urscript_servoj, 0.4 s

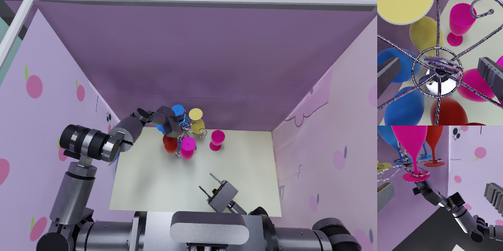R joints -126 100 84 -92 -65 -61 -138, 250 -40 234, 63 75 20, -76 65 1, 78. L joints 161 -106 -85 -64 -67 -40 -79, 510 89 349, 24 -52 -82, -90 -43 0, 66. Camera 52 38 1330, 42 2 -91, 3 -100 -1
servoj([-2.1978, 1.7485, 1.4697, -1.6115, -1.1290, -1.0571, -2.4033]) # right
rq_move(0) # right
servoj([2.8057, -1.8426, -1.4796, -1.1215, -1.1620, -0.6962, -1.3708]) # left
rq_move(40) # left

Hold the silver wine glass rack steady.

rq_move(109) # left
